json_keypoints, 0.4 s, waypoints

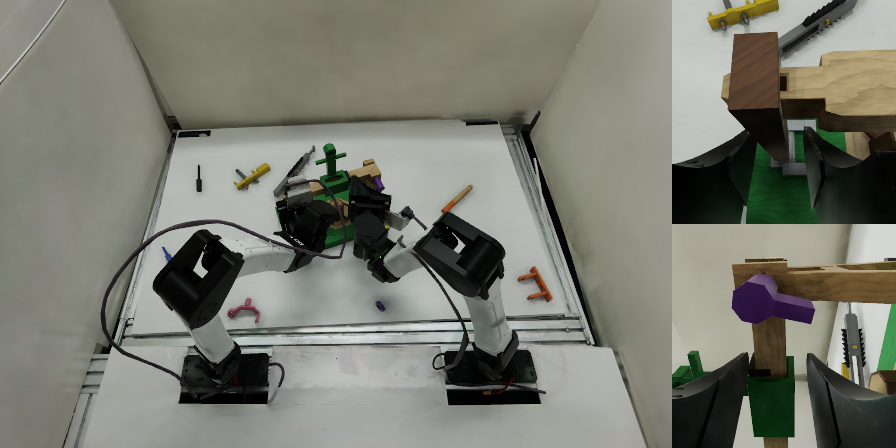R 420 -12 165, 99 -11 0, 1 4 -100, 46. L 379 155 111, 88 34 -32, 35 -94 -4, 38. Camera -191 23 964, 53 2 -85, -1 -100 -3
{"right": {"points": [300.8, 1.5, 164.2, 419.7, -13.0, 197.7, 420.3, -10.4, 131.9]}, "left": {"points": [272.8, 114.3, 149.2, 389.0, 127.9, 109.7, 368.9, 182.3, 111.9]}}

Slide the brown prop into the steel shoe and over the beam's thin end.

{"right": {"points": [256.9, -33.9, 180.3, 378.0, -33.1, 208.9, 375.4, -45.5, 144.0]}, "left": {"points": [245.5, 102.9, 157.6, 361.6, 118.9, 118.8, 340.2, 173.1, 120.8]}}
